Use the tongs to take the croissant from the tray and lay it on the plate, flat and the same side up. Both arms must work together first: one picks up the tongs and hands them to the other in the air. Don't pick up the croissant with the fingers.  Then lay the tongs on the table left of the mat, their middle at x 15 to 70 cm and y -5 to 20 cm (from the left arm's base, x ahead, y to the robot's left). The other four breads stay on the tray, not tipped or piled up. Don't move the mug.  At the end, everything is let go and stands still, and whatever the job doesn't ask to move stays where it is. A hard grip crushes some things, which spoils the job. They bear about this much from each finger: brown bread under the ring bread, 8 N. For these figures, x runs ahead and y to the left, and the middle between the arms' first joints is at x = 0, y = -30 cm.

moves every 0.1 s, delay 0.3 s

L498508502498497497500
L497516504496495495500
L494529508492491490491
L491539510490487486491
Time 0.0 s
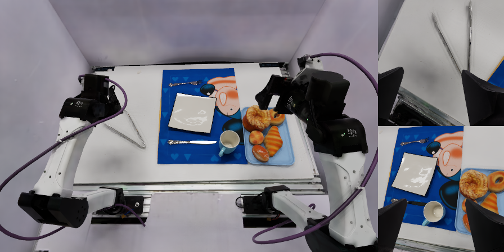C562 R560631348478546586596525511085 L413663353458572556587513547084

L490549512488483482486
L491553513487481480492
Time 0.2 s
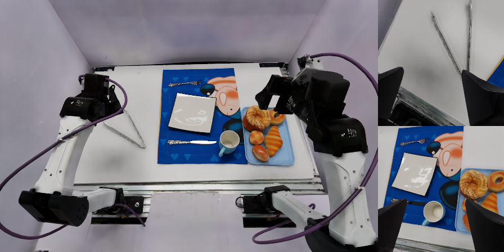C562 R560631348478546586596525511085 L413665353459574554586513549083

L493556514487480478487
L493556515487480477491
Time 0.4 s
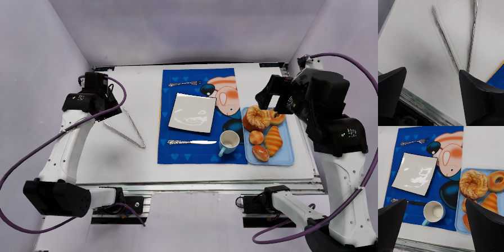C562 R560631348478546586596525511085 L410671355460579546584511554075

L494553516488479477486
L494549518489479477492
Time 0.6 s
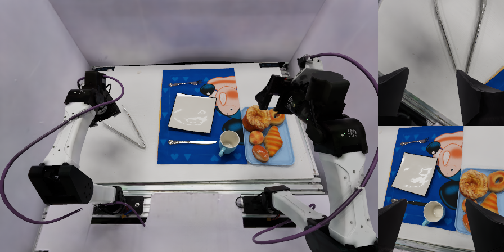C562 R560631348478546586596525511085 L408680357463586536579508561068

L495540520492480479489
L496533520493482481494
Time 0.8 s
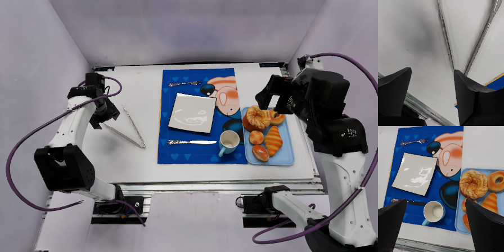C562 R560631348478546586596525511085 L406691358469592523573507568060

L498522516495485485493
L499515514496488488500
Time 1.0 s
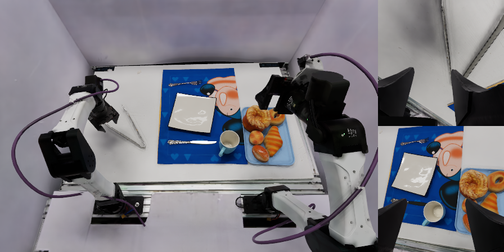C562 R560631348478546586596525511085 L404700359477597512566506575053

L500505509499492492500
L501498505500495495500
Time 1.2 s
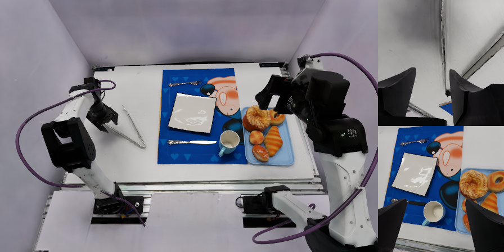C562 R560631348478546586596525511085 L403707362485599506560504580048

L501494502500497497500
L500493502500497498500
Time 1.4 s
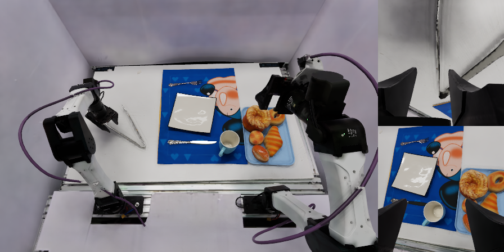C562 R560631348478546586596525511085 L403711364490599503556503583046

L499493501
L499493501
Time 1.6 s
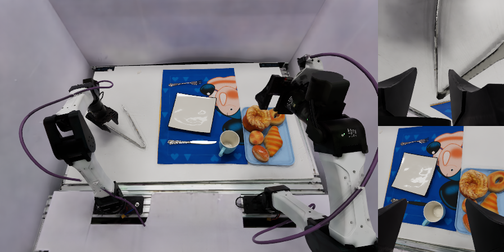C562 R560631348478546586596525511085 L403711364491600503554502584046

L499493501
L499493501
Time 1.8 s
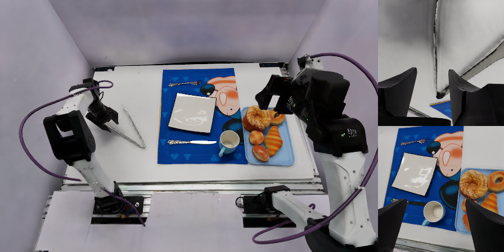C562 R560631348478546586596525511085 L403711365492600503554502584046

L499493501
L499493501
L499493501
L499495500
L499498497
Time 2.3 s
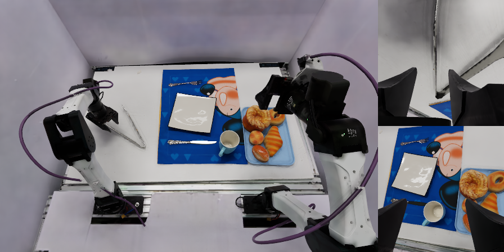C562 R560631348478546586596525511085 L403711365492600503554502584046

L500501496
L500501497
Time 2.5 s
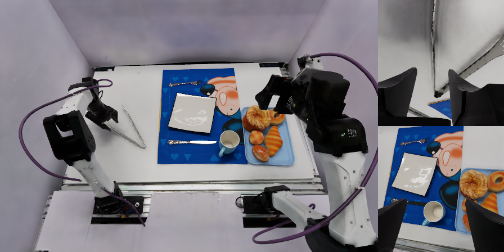C562 R560631348478546586596525511085 L403710366492600504553501585046

L500501498
L500501498
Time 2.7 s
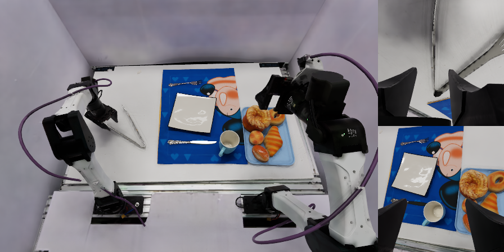C562 R560631348478546586596525511085 L403709365492600504552501585046

L500501498
hold
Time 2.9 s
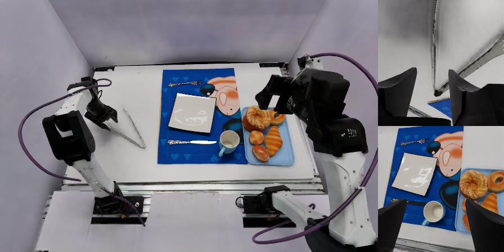C562 R560631348478546586596525511085 L403709365492600503552501585046

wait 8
L500509500
L500517501
L501528501500500500495
L501537500500500500495
L502538498500500500495
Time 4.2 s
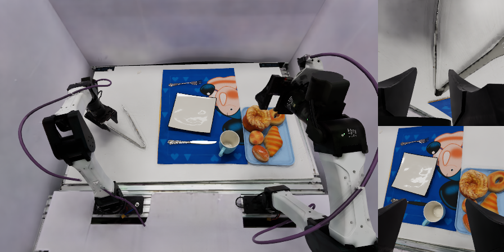C562 R560631348478546586596525511085 L403710365493600503552501585046

L501534501
L501525503
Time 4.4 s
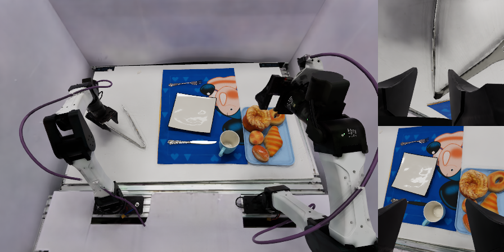C562 R560631348478546586596525511085 L403713365493600503552502585043

L500518503
L501514501502500501487
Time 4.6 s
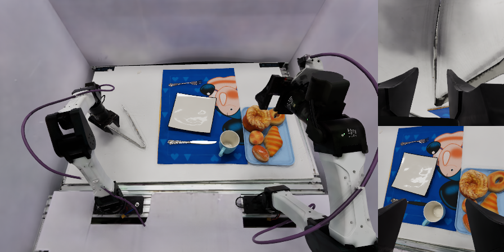C562 R560631348478546586596525511085 L403719364493600501552503585041

L501511500501500500487
L502509498500500500464
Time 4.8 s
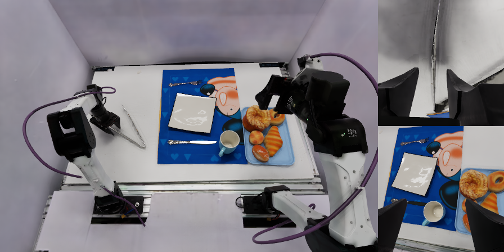C562 R560631348478546586596525511085 L403722365493600502552502585040

L502508497499500500472
L502507497499500500483
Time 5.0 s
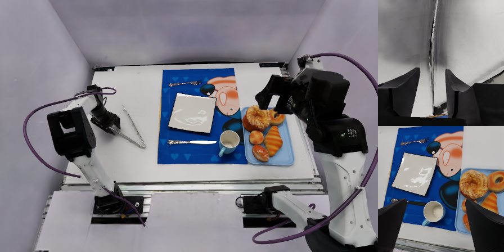C562 R560631348478546586596525511085 L403723365493600503552501585032

L502507496
L502507495
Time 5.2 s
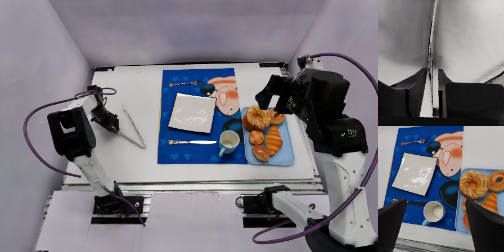C562 R560631348478546586596525511085 L403723366493600504552501585011

L502507495
R489507500500498499500 L502496495
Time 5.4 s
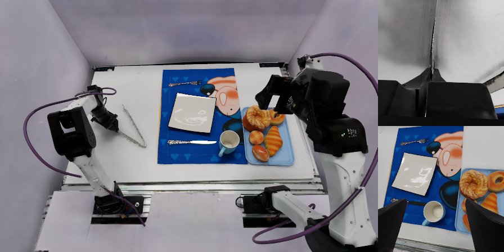C562 R560631348478546586596525511085 L403723366493600504552500585005

R478514499500496498500 L502484495
R459526498501492496500 L506468496
R450532499502492495500 L511453497499502501496
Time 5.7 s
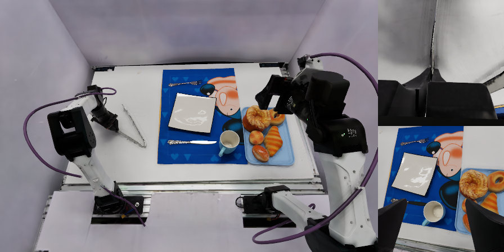C562 R560631348478546586596525511085 L403723366493600504552500585004

R441535502505492495500 L529445501501505501496
R438535505507493495500 L545442504502507501496
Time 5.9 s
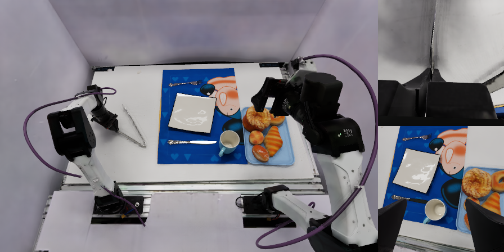C562 R555634347474548584596524516085 L403722366494600503552501586004

R435536508508493496500 L567447505502510501496
R432535510508494496500 L577455506501511501496
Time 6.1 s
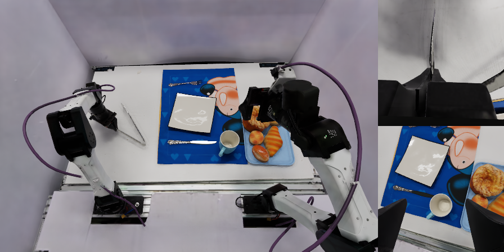C562 R545642345468551580595520525085 L403718366494600501552502586004

R430535511508493497500 L579463505500511501496
R427535510508493498500 L577467504500510501496
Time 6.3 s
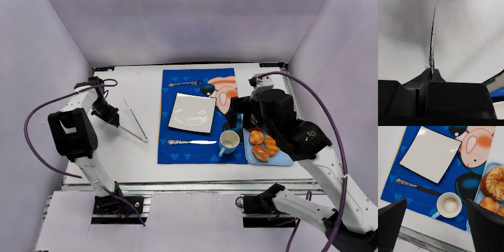C562 R534649343464552577593516533085 L410710368494600502555501583004

R427535509508492498500 L567474504499508501496
R425535508508491499500 L559483502497507502496
